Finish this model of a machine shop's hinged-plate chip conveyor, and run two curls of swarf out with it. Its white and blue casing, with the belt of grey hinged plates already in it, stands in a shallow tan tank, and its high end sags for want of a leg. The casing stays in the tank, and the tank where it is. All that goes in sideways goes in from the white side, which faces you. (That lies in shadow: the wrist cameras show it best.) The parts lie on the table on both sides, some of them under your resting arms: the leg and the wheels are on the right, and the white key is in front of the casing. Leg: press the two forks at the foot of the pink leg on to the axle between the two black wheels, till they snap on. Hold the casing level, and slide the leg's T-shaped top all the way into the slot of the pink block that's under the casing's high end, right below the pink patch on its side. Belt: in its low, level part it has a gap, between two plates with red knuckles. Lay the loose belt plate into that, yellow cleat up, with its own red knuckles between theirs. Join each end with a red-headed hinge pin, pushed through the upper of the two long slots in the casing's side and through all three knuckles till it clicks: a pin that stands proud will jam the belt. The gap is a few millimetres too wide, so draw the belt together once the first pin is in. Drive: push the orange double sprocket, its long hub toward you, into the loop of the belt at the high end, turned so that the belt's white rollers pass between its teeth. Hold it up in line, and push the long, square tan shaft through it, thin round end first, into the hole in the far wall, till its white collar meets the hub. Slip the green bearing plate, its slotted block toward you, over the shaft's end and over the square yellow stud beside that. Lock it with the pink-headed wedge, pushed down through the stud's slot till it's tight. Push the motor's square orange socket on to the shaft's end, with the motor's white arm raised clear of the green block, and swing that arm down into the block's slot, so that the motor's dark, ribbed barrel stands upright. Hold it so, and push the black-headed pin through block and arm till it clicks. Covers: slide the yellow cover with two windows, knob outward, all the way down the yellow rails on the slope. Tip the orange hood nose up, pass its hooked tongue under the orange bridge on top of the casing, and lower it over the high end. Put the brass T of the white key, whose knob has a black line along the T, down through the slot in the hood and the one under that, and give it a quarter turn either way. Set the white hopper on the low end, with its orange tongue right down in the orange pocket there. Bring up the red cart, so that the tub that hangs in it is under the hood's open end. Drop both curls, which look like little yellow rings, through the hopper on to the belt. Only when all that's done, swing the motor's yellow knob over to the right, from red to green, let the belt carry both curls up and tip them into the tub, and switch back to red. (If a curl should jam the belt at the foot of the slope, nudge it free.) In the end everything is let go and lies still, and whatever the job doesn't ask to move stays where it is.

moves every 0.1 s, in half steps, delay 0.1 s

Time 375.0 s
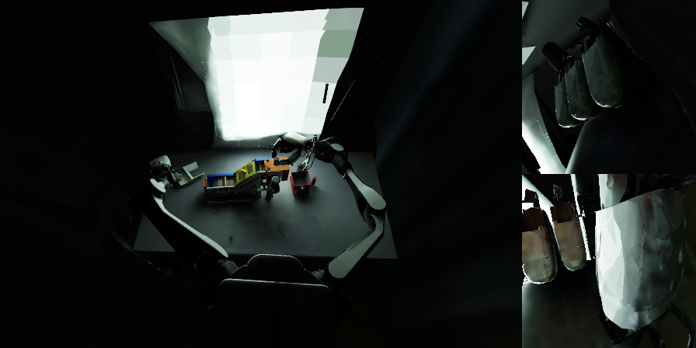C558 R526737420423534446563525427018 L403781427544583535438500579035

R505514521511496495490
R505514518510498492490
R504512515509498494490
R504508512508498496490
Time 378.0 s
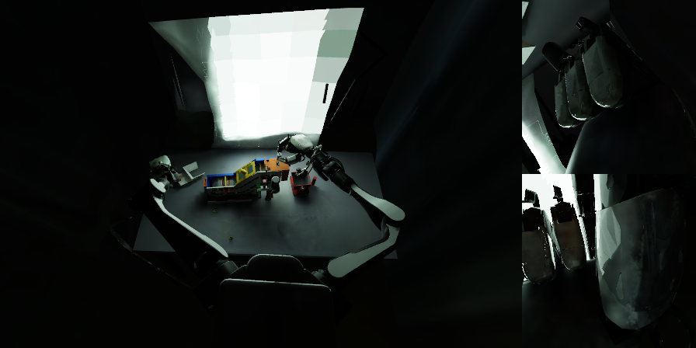C558 R530742428410543497516527405018 L403781427544583535438500579035

R495504482497520500490
R494502484499522502490
R493500485499524502490
R492500487500524503490
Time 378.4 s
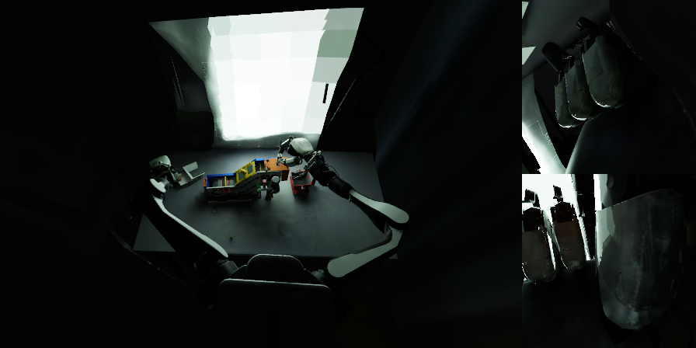C558 R530743427411543513499525403018 L403781427544583535438500579035

R491498489500512503490
R494498491
R498500496
hold
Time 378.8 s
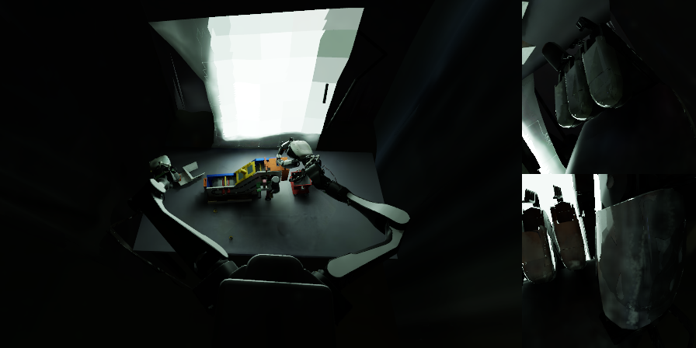C558 R529742426411542517494525403018 L403781427544583535438500579035

hold
R501508496500500497490
R501512496
R498514496500500497490
R500508497
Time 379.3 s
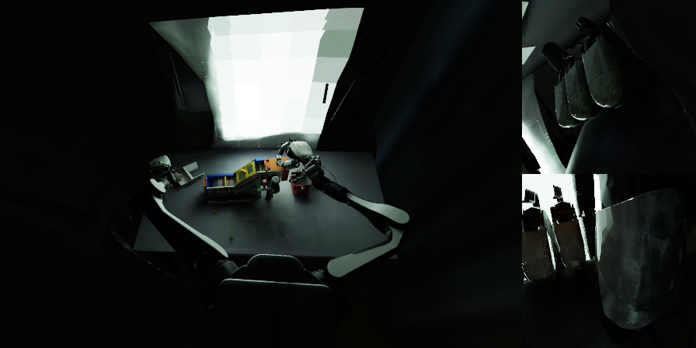C558 R529744425412544517493525403018 L403781427544583535438500579035

R498504499
hold
hold
R498506499
R497512498
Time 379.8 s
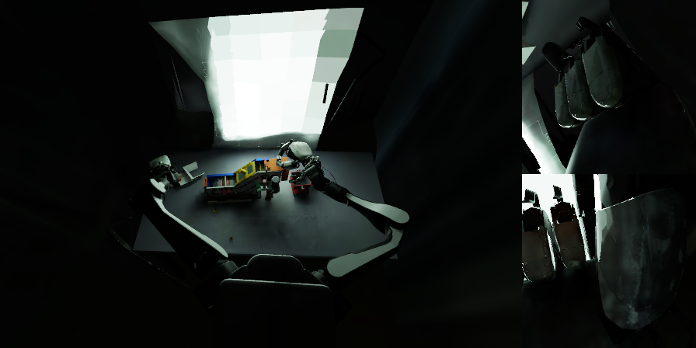C558 R529744425412544518494526404018 L403781427544583535438500579035

R498516496
R497516498498500499490
R498510499
R498506499
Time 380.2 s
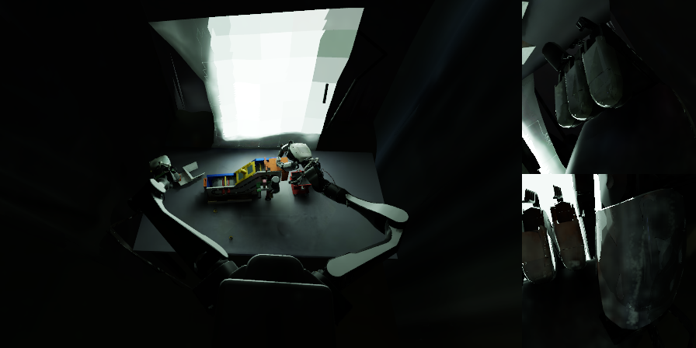C558 R529746425412544518493526404018 L403781427544583535438500579035

R498504499
R498504499
hold
R498504499
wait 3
R501502498
R504502498
R503504500
R502504501
R500508500
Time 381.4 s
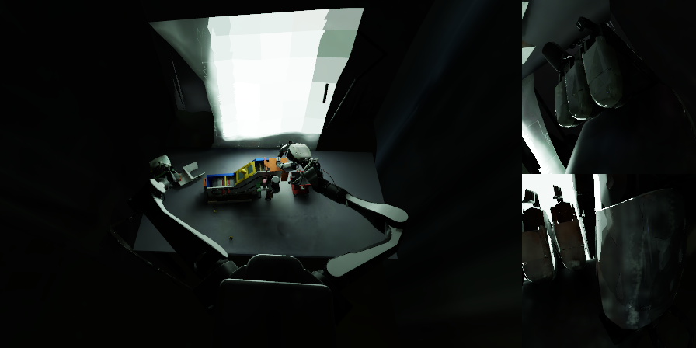C558 R529747425412544518493525403018 L403781427544583535438500579035

R500510500
R500508500
hold
hold
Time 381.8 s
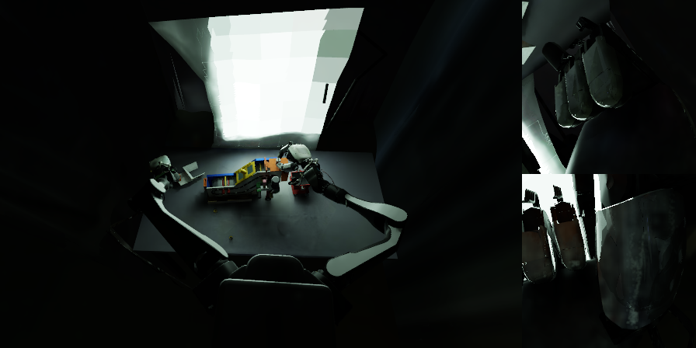C558 R529748425412544517494525403018 L403781427544583535438500579035

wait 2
R500498500500500500525
R498500499500500500525
R498500499500500500517
R502498501500502500511
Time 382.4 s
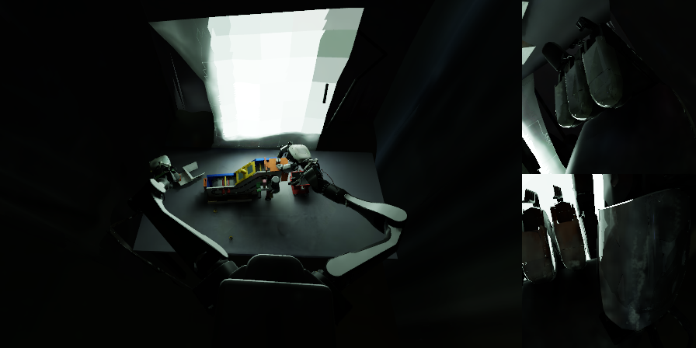C558 R528748425412545517494525403029 L403781427544583535438500579035

R523472499500502500508
R541444494502500501506
R551438494505494493506
R556446497505488486505
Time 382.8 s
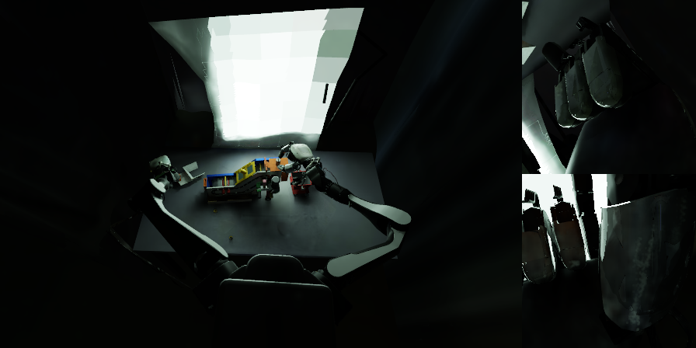C558 R532743423413548514498524403032 L403781427544583535438500579035

R538470509502480480505
R524486524503476475505
R514496536504476473505
R501500537506476475505
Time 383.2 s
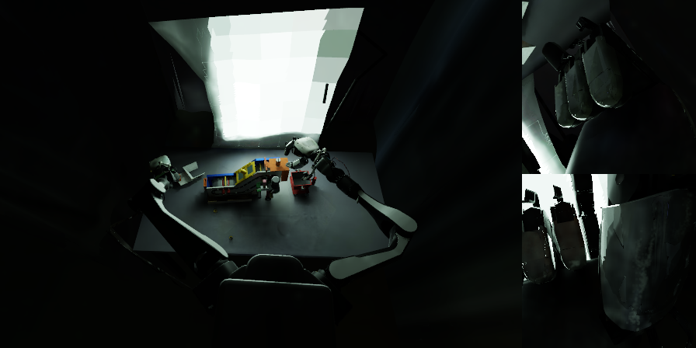C558 R538741425422563501518523404033 L403781427544583535438500579035

R494502533507472476505
R491504528506470477505
R490506522504472476505
R489506516504472476505
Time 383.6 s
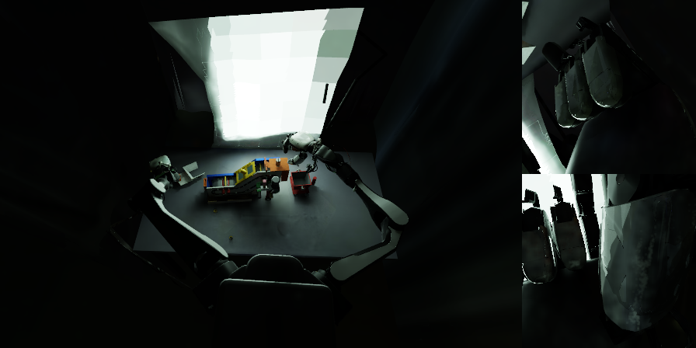C558 R538744429437577490541521411033 L403781427544583535438500579035

R481502509503470478505
R481502503500468478500
R474498499497468481505
R469496495493468483500
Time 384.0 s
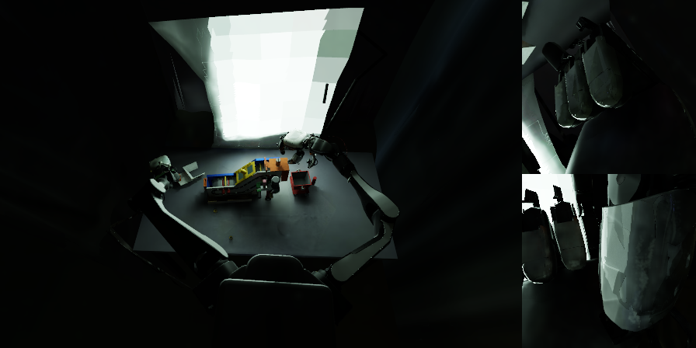C558 R536746429454586477561512422034 L403781427544583535438500579035

R473494496494478491500
R475488497495486497500
R480488498497490498500
R486486500497490498500
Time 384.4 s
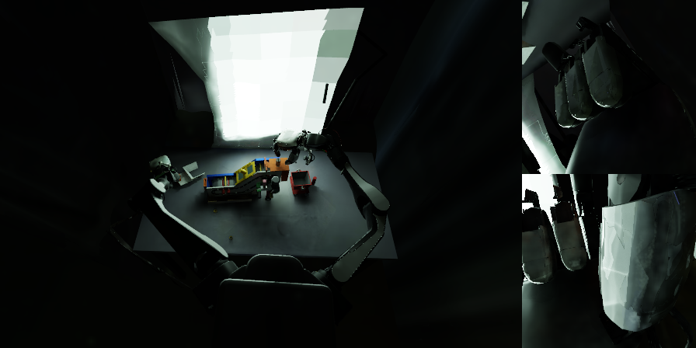C558 R532746427462587468571505430034 L403781427544583535438500579035

R486488500495490497500
R484488499495490497500
R482486497497490498500
R486488500498494499500
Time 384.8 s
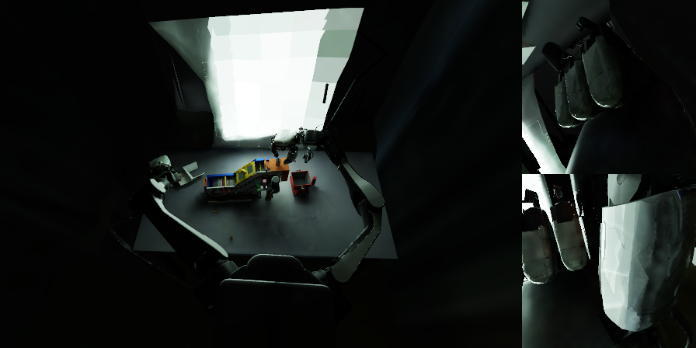C558 R530744426467586462576501435034 L403781427544583535438500579035

R492492501
R498494503
R499496504
R501496506
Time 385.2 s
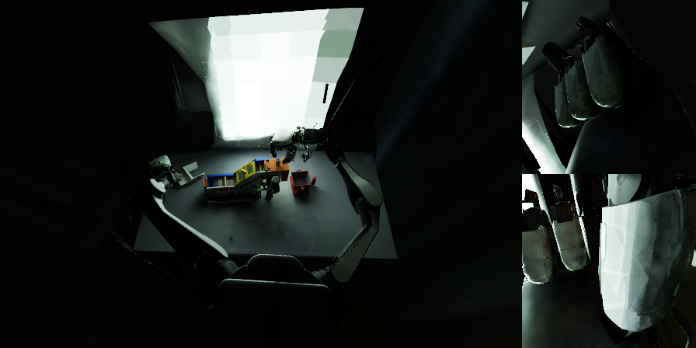C558 R529744426468586461577500436034 L403781427544583535438500579035

R500496503
R500496503
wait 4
R498508499
R496516495
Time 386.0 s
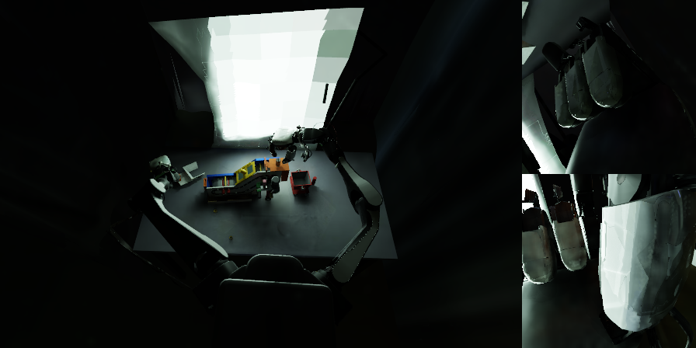C558 R528743427467587462577501436034 L403781427544583535438500579035

R496520495
R499516494
R501514496
R498514496
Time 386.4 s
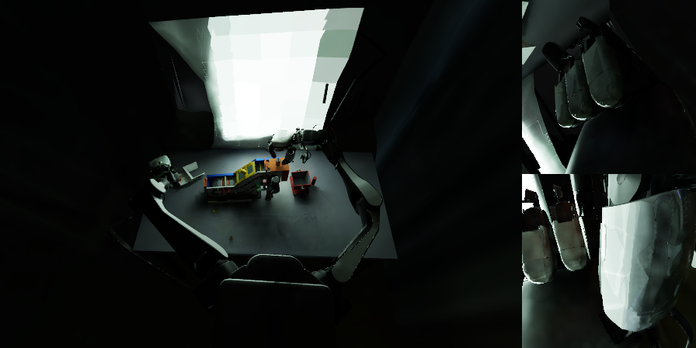C558 R528746426467587462577501436035 L403781427544583535438500579035

R499518494
R497520493
R499514494
R500508497498500499464
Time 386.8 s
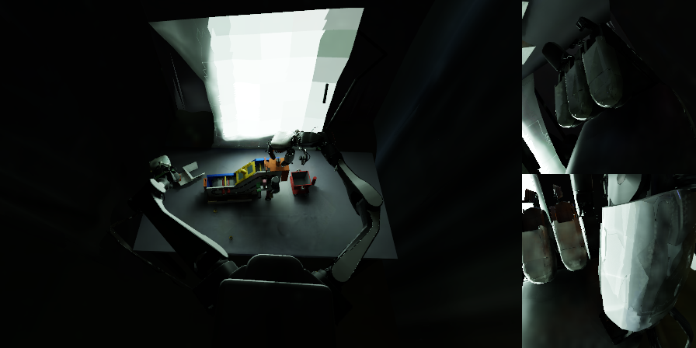C558 R527748425467587462577501436035 L403781427544583535438500579035

R501502498500500500464
R501502498500500500479
R500502500500500500487
R500502500500500500487
